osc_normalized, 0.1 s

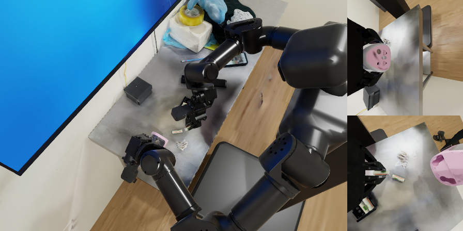R 372 82 42, 11 21 -97, 87 -50 -1, 14. L 443 260 90, -1 -51 -86, 100 0 -1, 77. Camera 174 574 1059, 25 -43 -87, -87 -50 0

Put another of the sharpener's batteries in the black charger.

[0.050, -0.062, 0.033, 0.055, -0.018, -0.185, 1.00, 0.000, 0.000, 0.000, 0.000, 0.000, 0.000, -0.17]
